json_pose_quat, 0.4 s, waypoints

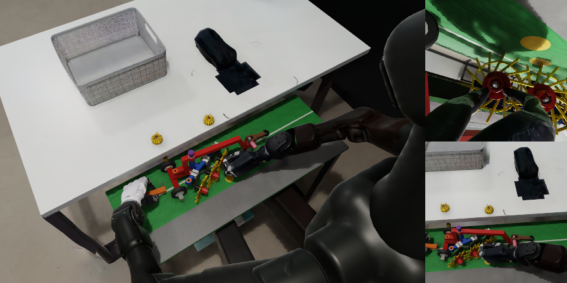R 447 53 -74, 80 35 -49, -52 81 -28, 16, tips 0 92 166, -1 129 182, -14 93 121, -32 100 124, -51 106 119. L 460 306 -97, -5 -49 -87, 99 -10 0, 17, tips -3 102 162, -4 145 167, 12 111 112, 28 109 113, 48 110 110. Camera -14 345 882, 48 -26 -84, -47 -88 0
{"right": {"position": [0.447, 0.053, -0.074], "rotation": [0.504, -0.311, 0.806, 0.022], "gripper": 0.016, "thumb": [0.000, 0.092, 0.166], "index": [-0.001, 0.129, 0.182], "middle": [-0.014, 0.093, 0.121], "ring": [-0.032, 0.100, 0.124], "little": [-0.051, 0.106, 0.119]}, "left": {"position": [0.460, 0.306, -0.097], "rotation": [0.172, 0.719, 0.647, -0.187], "gripper": 0.017, "thumb": [-0.003, 0.102, 0.162], "index": [-0.004, 0.145, 0.167], "middle": [0.012, 0.111, 0.112], "ring": [0.028, 0.109, 0.113], "little": [0.048, 0.110, 0.110]}}

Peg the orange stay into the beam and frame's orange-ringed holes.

{"right": {"gripper": 0.000, "index": [-0.001, 0.130, 0.182]}, "left": {"position": [0.460, 0.311, -0.092], "rotation": [0.175, 0.719, 0.646, -0.187], "gripper": 0.000}}
